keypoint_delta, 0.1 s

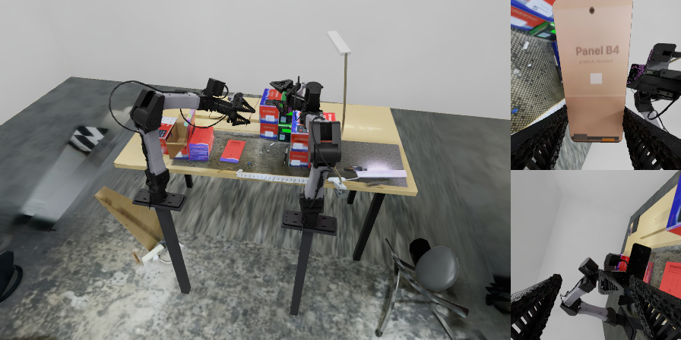R 76 625 1180, -80 -6 59, 11 97 24, 94. L -23 736 1177, 94 35 -3, 34 -91 -23, 70. Camera 976, 0 66 75, 100 0 0

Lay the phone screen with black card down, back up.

R518506476529505548534518523 L509512482490556494472523496
